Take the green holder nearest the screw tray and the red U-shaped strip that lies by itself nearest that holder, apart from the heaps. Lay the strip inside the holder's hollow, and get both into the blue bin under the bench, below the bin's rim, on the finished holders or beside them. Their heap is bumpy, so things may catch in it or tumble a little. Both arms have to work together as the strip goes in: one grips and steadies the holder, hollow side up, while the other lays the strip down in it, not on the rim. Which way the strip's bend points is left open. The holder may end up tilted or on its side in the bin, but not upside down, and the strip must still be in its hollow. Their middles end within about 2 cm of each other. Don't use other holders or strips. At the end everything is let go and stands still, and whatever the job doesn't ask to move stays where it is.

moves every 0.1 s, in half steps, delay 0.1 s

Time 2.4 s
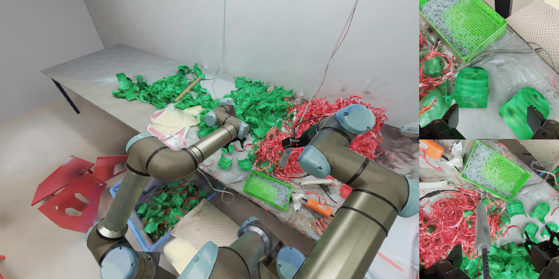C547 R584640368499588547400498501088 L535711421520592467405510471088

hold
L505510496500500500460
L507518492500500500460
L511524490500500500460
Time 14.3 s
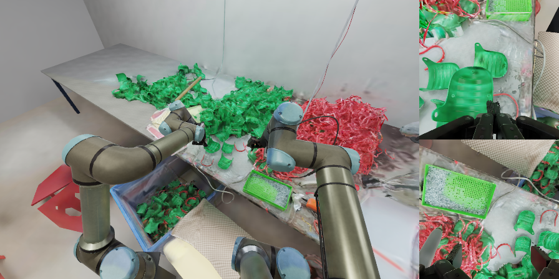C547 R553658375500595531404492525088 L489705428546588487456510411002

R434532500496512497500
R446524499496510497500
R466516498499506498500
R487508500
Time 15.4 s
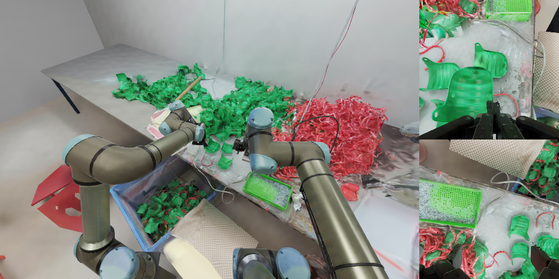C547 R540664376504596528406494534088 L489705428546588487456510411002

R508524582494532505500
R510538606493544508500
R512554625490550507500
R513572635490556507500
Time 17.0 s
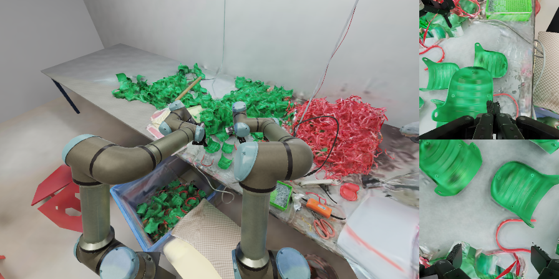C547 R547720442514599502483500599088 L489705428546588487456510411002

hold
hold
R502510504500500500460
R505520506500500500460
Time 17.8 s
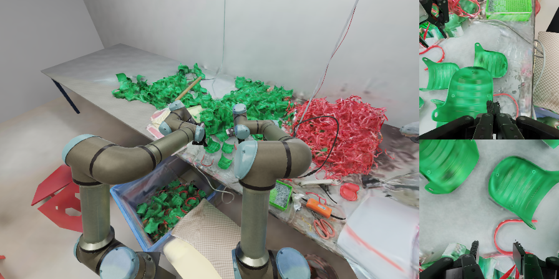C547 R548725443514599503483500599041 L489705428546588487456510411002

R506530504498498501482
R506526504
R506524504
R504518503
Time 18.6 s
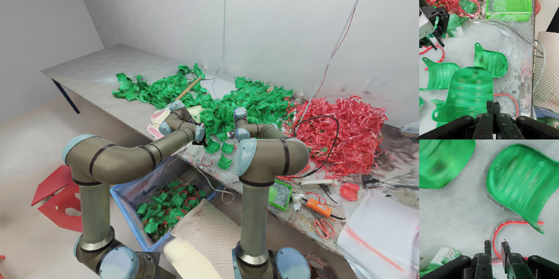C547 R549732444513599503482500598016 L489705428546588487456510411002

R502516499
R502514499
R502514499
R502510499
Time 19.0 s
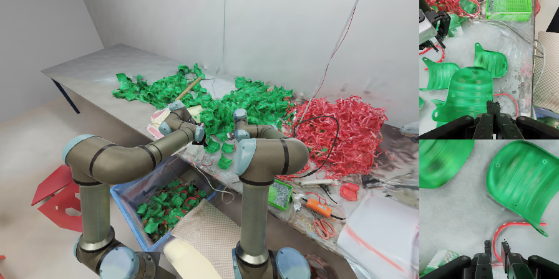C547 R550734444513599503482500598016 L489705428546588487456510411002

R502510499
R502510499
R502512499
R502510499
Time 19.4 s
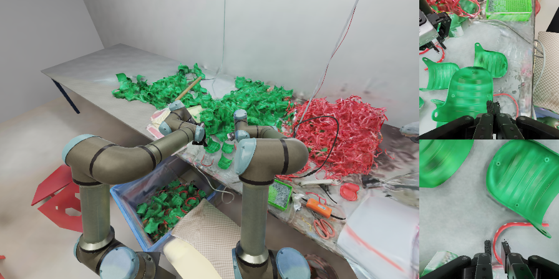C547 R550735444513599503482500598016 L489705428546588487456510411002

R502510499
R502510499
R502510499
R502510499
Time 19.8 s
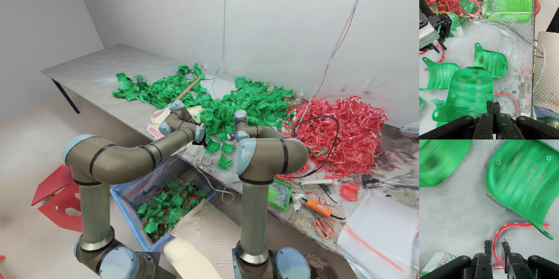C547 R550736444513599503482500598016 L489705428546588487456510411002

R502510499
R502510499
R501508497
R499508498
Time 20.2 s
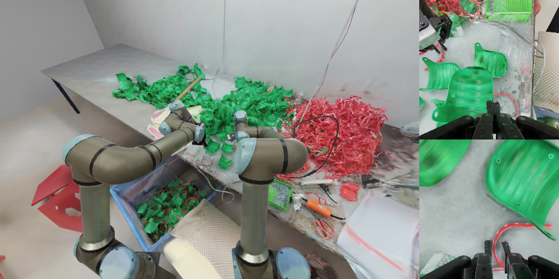C547 R550738444513599503482500598016 L489705428546588487456510411002

R499510498
R500510500
R500506500
R502504499
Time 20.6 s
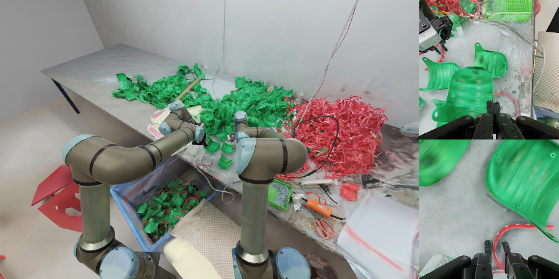C547 R550738444513599503482500598016 L489705428546588487456510411002

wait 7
R499504498
R499504498
R499504498500500500484
R500500500502500499484
R500500500502500499485
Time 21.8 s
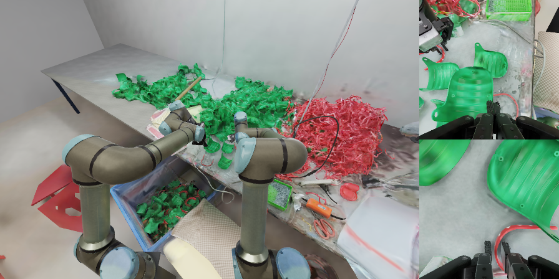C547 R550739444513599502482500598010 L489705428546588487456510411002

hold
hold
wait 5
R501488497
R502476495
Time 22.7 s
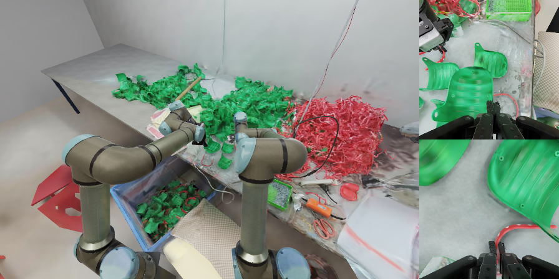C547 R551739444514599503482500598005 L489705428546588487456510411002

R503468492
R505468491
R505468491
R503466492
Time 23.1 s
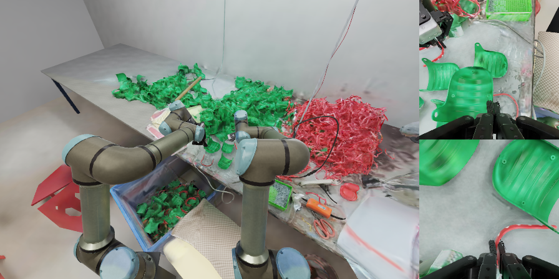C547 R551734442514599503482500598005 L489705428546588487456510411002

R501466493
R501466493
R503466492
R502474495
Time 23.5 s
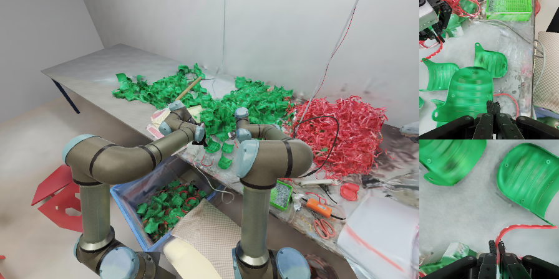C547 R551729441514599503482500598005 L489705428546588487456510411002

R502474495
R501474493
R501466493
R501466493
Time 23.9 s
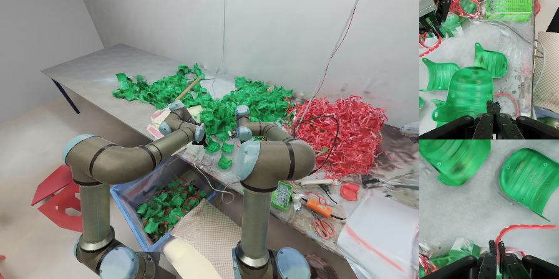C547 R551724439514599503482500598005 L489705428546588487456510411002

R501466493
R500472496
R500484500
R501494502
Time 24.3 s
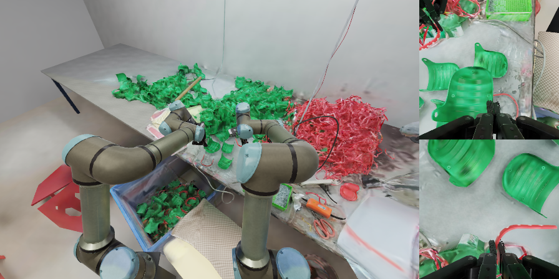C547 R551719438514599502482500598005 L489705428546588487456510411002

R502496504
R502496504
R502496504
R501498502
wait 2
R496496500500496500496
R479488497500484500496
R455478490501468502496
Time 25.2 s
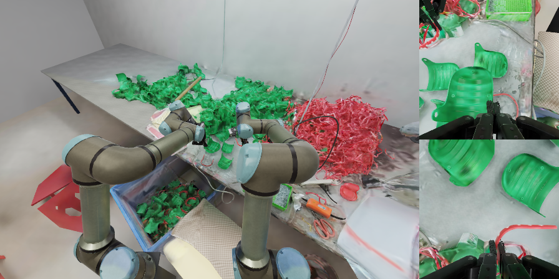C547 R551718438514599503480500598005 L489705428546588487456510411002

R433468481502452504496
R419464474502442504496
R409458467504434503496
R406456465504430503496
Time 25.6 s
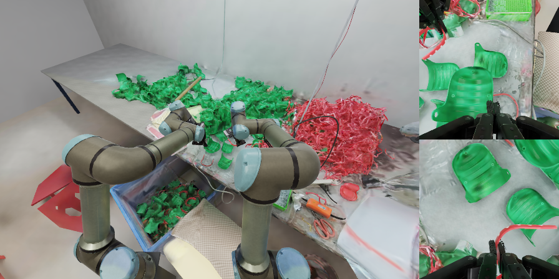C547 R539712435510599508452498588005 L489705428546588487456510411002

R409456461505430502496
R416460462504434500496
R426466464504442500496
R442474470504454500496
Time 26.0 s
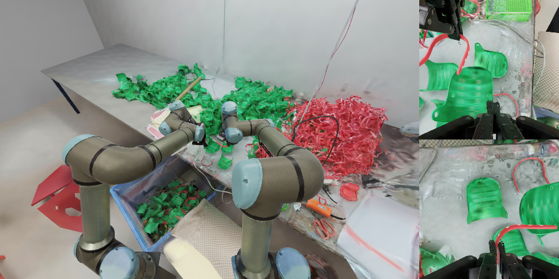C547 R523704428505599514420495560005 L489705428546588487456510411002

R464484479503472501496
R483494488502488499496
R496500495
hold
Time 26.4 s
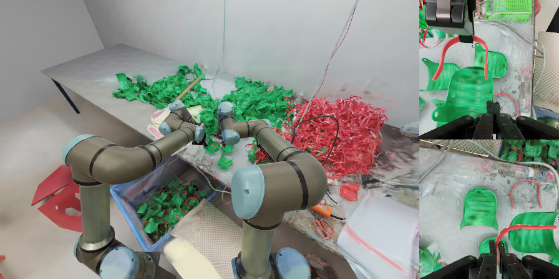C547 R517701425502599516411494546005 L489705428546588487456510411002

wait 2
R493510503
R486518507
R482526509498498501496
R483522510
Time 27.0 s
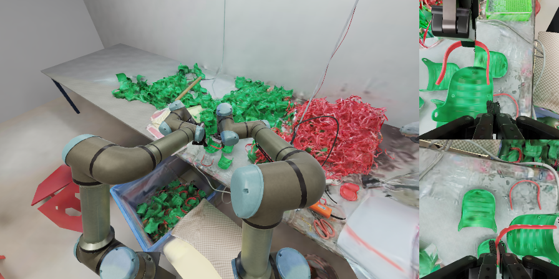C547 R515703425502599516411495545005 L489705428546588487456510411002

R488516508
R490514507
R492516506
R489518505
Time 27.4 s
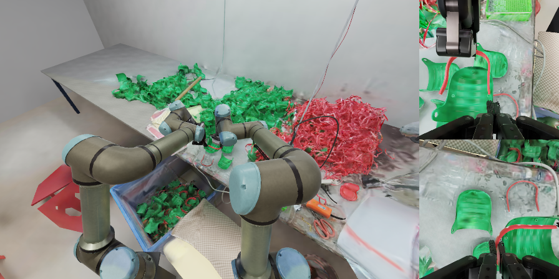C547 R513706426502599516411494545005 L489705428546588487456510411002

R490516507
R490514507
R492514506
R495510503
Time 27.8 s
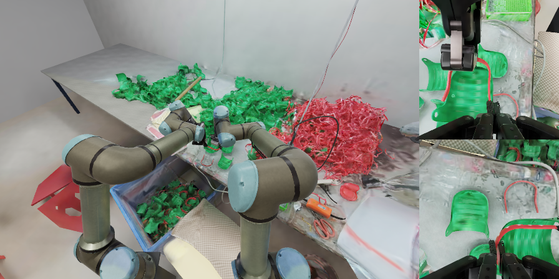C547 R512709427502599516411494545005 L489705428546588487456510411002

R495506504
R493506503
R491508504
R491508504
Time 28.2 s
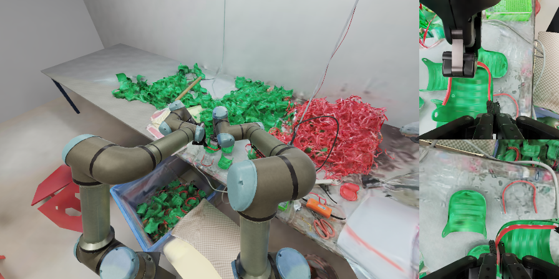C547 R510710428502599516411494545005 L489705428546588487456510411002

R494506505
R494504505
R494504505
R495504503
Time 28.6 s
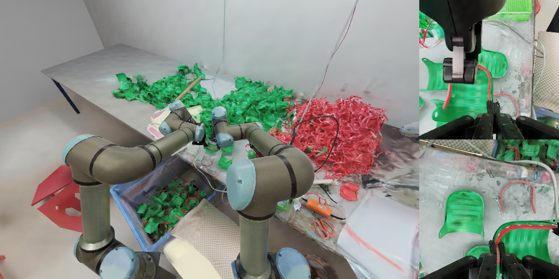C547 R509710428502599516411494545005 L489705428546588487456510411002

R496504502
R496504502
R495504503
R493504503
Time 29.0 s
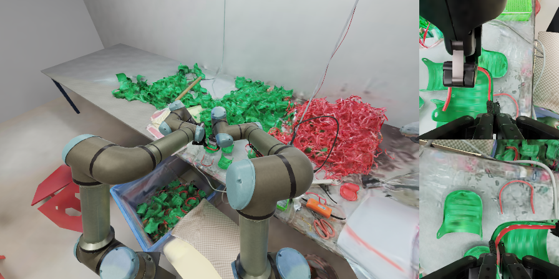C547 R509711429502599516411494545005 L489705428546588487456510411002

R493502503
R493502503
R495502503
R495504503
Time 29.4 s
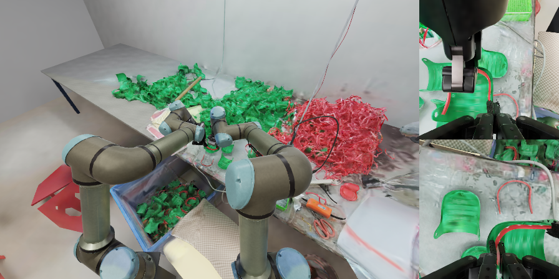C547 R508711429502599516411494545005 L489705428546588487456510411002

R495504503
R495504503
R496502502
hold
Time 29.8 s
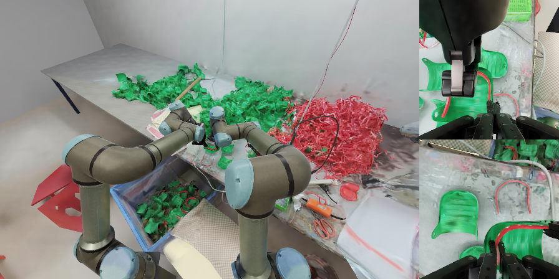C547 R507711430502599516411494545005 L489705428546588487456510411002

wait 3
R498506501
R498508501
R500506500500500500514
R500502500500500500509
R500502500500500500509
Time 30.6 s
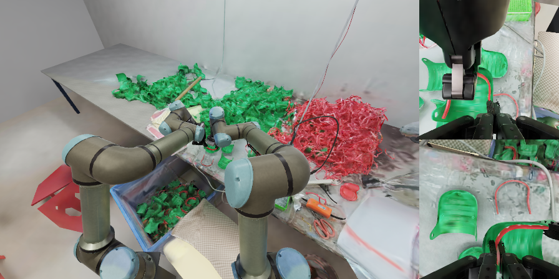C547 R507712430502599516411494545010 L489705428546588487456510411002

hold
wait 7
R502488499
R504476498
R504466498
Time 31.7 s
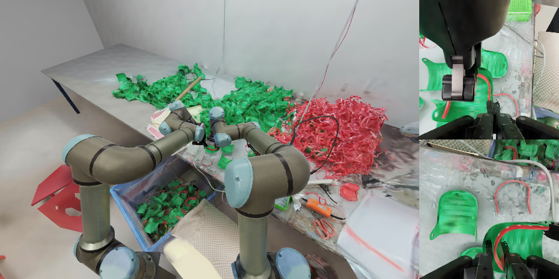C547 R507711430502599515411495545013 L489705428546588487456510411002

R510466498
R514468493
R520470491
R517478490
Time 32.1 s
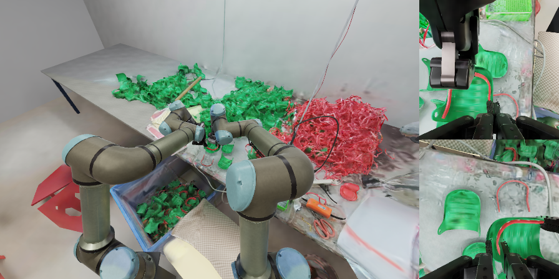C547 R508706429502599516411495545013 L489705428546588487456510411002

R520480491500500500509
R522480490500500500509
R525478488500500500508
R524478486
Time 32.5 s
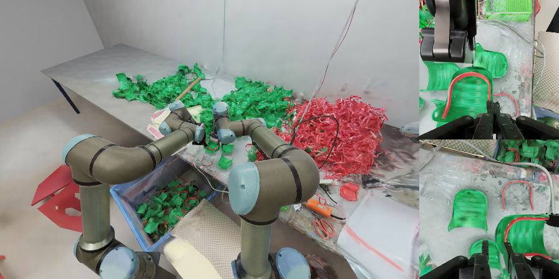C547 R512702427502599516411495545022 L489705428546588487456510411002

R524478486
R517484490
R509492496
hold
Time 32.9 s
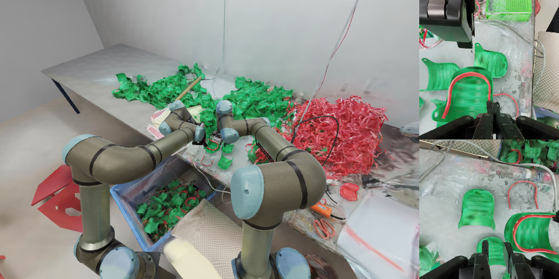C547 R515700425502599516411495545022 L489705428546588487456510411002

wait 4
L492502497
L473506489504506503498
L442510474504514505498
L411510462508522507498
L387514447508528507498
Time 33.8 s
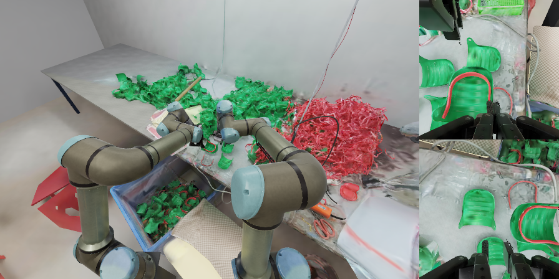C547 R516699425502599515411495545022 L483707425544589486451510413002

L372516434508534507498
L360518420508540507498
L358520410505542506498
L358522401505542506498
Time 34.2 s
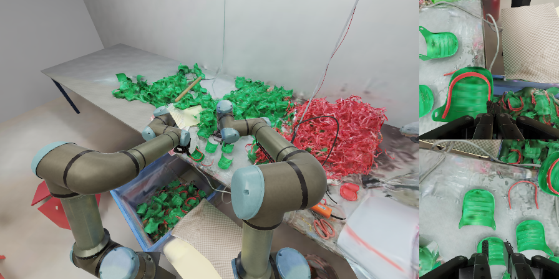C547 R516699425502599515411495545022 L459710413536592482433512427002

L367522397502542504498
L378520396502540504498
L395516404500536500498
L413512415500530500498
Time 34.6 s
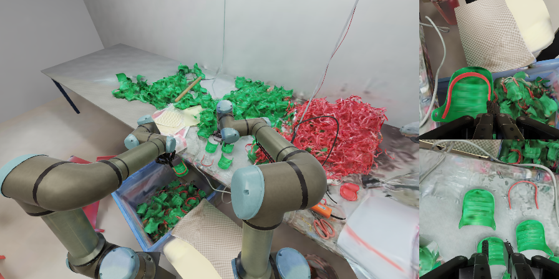C547 R516699425502599515411495545022 L436714395528593475416511447002

L437510432497524499498
L462506456498514501498
L482502480500506500498
L495500494
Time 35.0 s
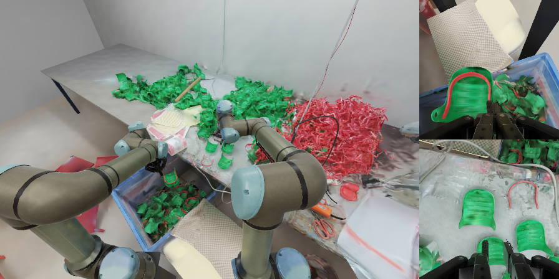C547 R516699425502599515411495545022 L425716384524592470410510459002

hold
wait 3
L497508504
L491540513
L478586524
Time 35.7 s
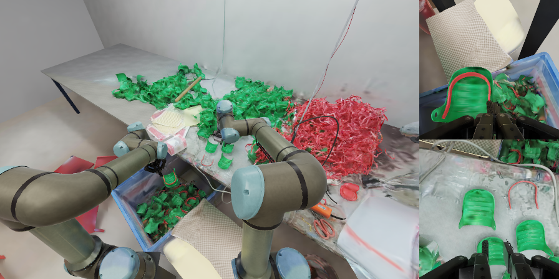C547 R516699425502599515411495545022 L425717384524593471409511459002

L465634530498502501498
L453670527
L443698516500504500498
L435718498
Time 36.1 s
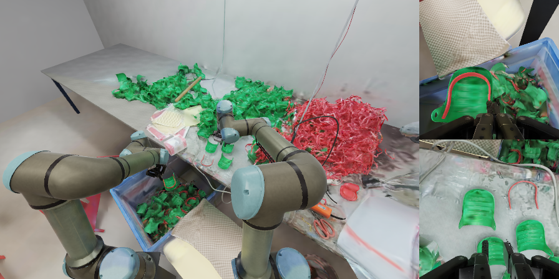C547 R516699425502599515411495545022 L418741389524593471409511460002

L429726476500504500498
L428726454
L429714434498504501498
L436694420
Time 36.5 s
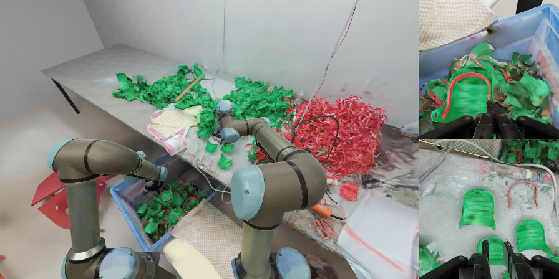C547 R516699425502599515411495545022 L406781384523593471408511462002

L445666411
L455636415497502499498
L467600429
L480562454
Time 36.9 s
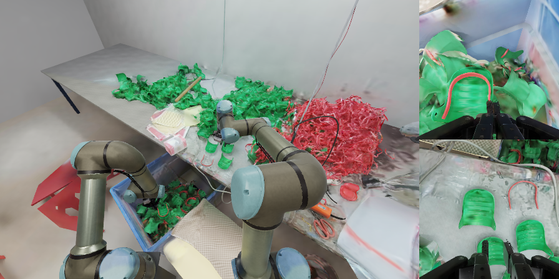C547 R516699425502599515411495545022 L397810370523592470408511463002

L492526477
L497508493
hold
hold
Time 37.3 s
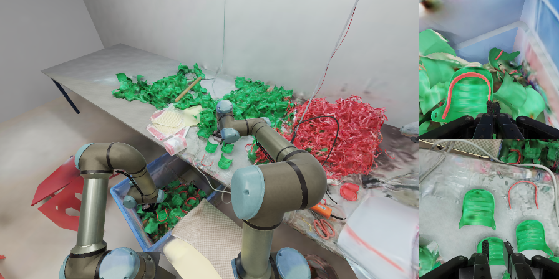C547 R516699425502599515411495545022 L395816365523592469408511463002

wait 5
L500512500
L500524500
L500534500
L500534500
L500530500
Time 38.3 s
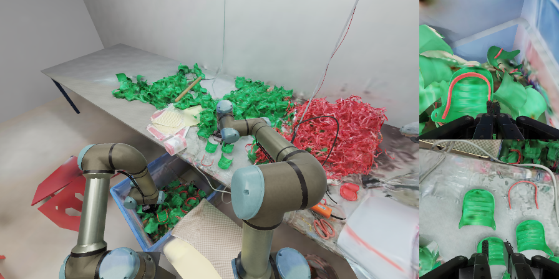C547 R516699425502599515411495545022 L395820365523592469408511463002

L501522502
L501518502
L501512502
L500508500
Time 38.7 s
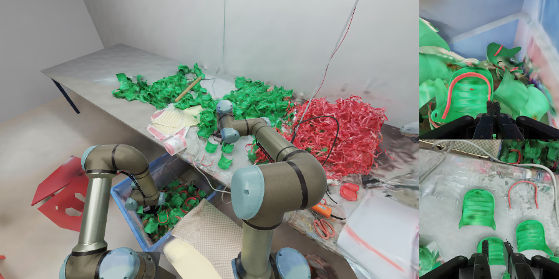C547 R516699425502599515411495545022 L395824365523592469408511463002

L500502500502502499520
L500502500502502499520
L501500502500500500520
L500500500500500500508
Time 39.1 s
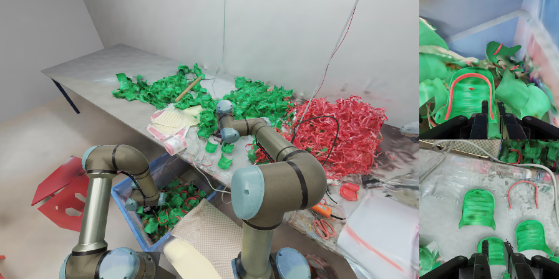C547 R516699425502599515411495545022 L395825365523592469407511464018

hold
hold
hold
hold
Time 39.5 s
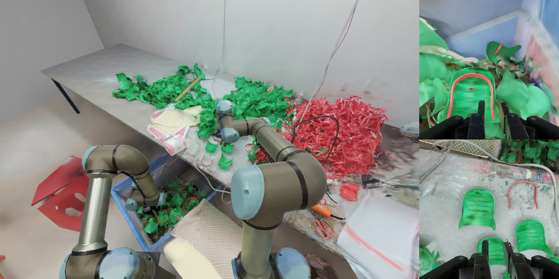C547 R516699425502599515411495545022 L395825365523592469407511464022

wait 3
R500500500500500500540 L497488504
R500500500500500500540 L494478507
R500500500500500500540 L492468511
R500500500500500500540 L494474510
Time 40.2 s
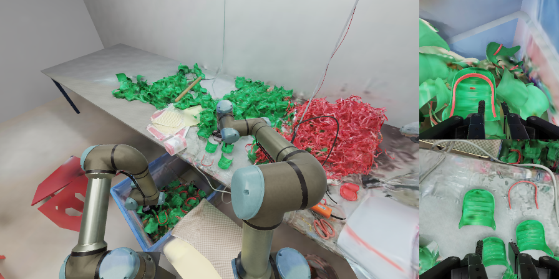C547 R516699425502599516411495545042 L394822366523592469407511464022

R500500500500500500539 L494474510
R500500500500500500526 L494474507
R500500500500500500514 L494472507
L494474507
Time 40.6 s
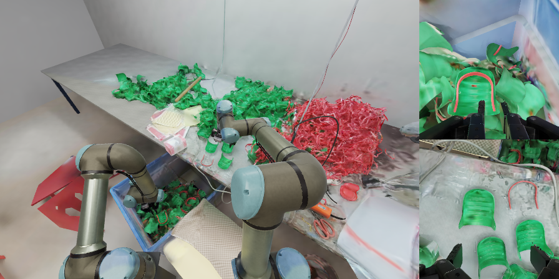C547 R516699425502599516411495545087 L393818367523592469407511464022

L494478507
L495480504500500500540
L498482501500500500540
L500482500500500500540
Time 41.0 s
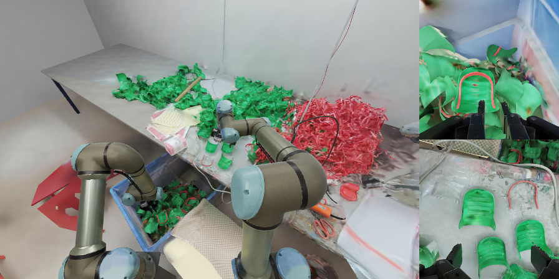C547 R516699425502599516411495545088 L392814368523592469407511464028

L500484500500500500540
L499486503500500500540
L499486503500500500528
L498488501500500500515
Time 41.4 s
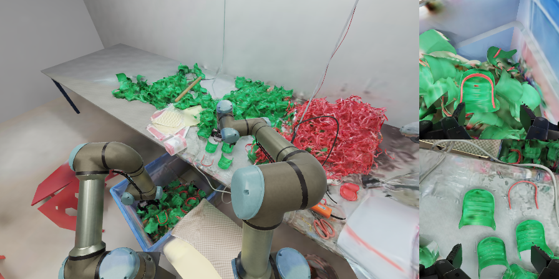C547 R516699425502599516411495545088 L392811368523592469407511464079

L500488500
L500490500
L498490501
L498492501
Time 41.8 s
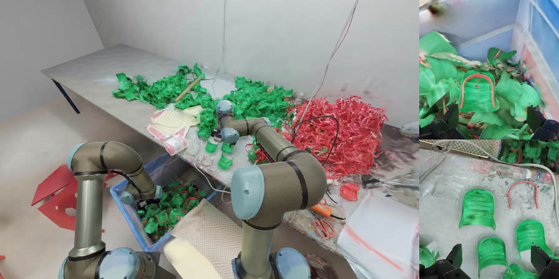C547 R516699425502599516411495545088 L392809368523592469407511464088

L498492501
L500494500
L500494500
L500494500
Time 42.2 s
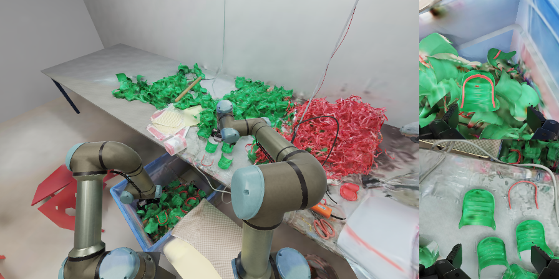C547 R516699425502599516411495545088 L392808369523592469407511464088

L501494502
L501494502
L500494500
L500492500
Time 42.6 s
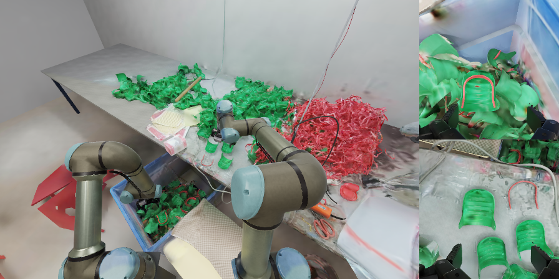C547 R516699425502599516411495545088 L392807369523592469407511464088

L500494500
L499494503
L499494503
L501494502
